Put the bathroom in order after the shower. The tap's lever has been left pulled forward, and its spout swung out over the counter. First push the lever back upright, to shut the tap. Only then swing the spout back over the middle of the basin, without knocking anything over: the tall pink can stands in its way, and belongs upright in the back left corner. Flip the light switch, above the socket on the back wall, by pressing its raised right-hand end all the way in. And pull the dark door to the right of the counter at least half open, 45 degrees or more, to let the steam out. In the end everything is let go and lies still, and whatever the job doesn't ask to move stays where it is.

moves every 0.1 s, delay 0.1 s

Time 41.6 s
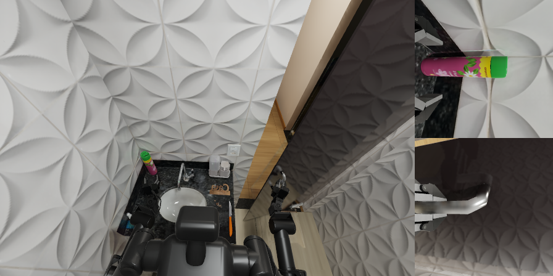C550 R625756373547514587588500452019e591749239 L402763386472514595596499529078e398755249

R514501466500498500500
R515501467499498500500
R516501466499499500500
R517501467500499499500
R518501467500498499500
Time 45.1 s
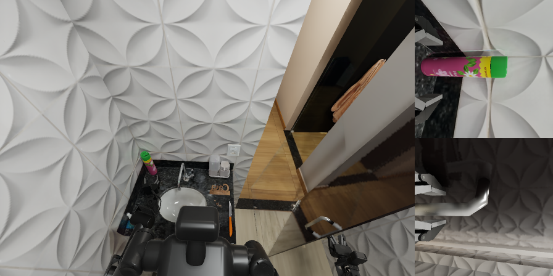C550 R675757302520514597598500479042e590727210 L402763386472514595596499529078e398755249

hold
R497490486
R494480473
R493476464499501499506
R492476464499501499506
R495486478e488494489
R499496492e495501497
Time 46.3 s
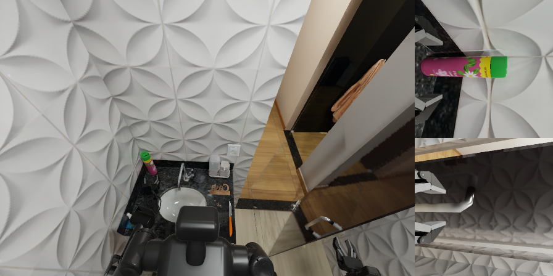C550 R673746289521514597598500479047e584722202 L402763386472514595596499529078e398755249

hold
hold
hold
hold
hold
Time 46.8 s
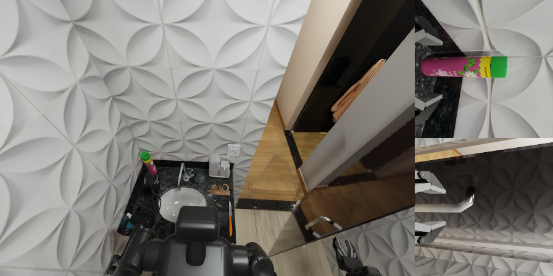C550 R673746289521514597598500479047e584722202 L402763386472514595596499529078e398755249

hold
hold
hold
hold
hold
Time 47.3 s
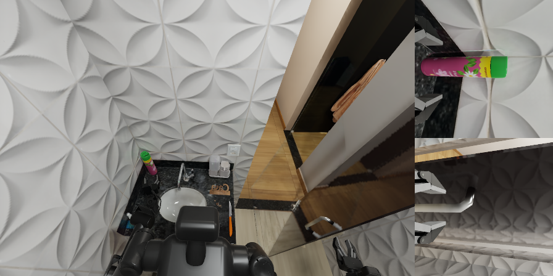C550 R673746289521514597598500479047e584722202 L402763386472514595596499529078e398755249

done
